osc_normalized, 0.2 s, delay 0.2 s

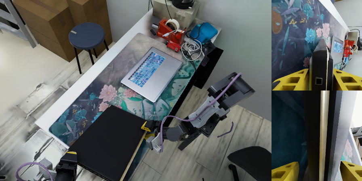R 215 2 52, 79 45 -41, 55 -26 79, 51. L 340 295 185, 54 -67 -51, 19 -49 85, 26. Camera 82 221 899, 33 -38 -87, -75 -66 0

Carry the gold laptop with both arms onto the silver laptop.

[0.000, 0.000, 0.000, 0.002, -0.003, 0.003, -0.07, 0.002, -0.002, 0.001, -0.004, 0.002, -0.001, 1.00]
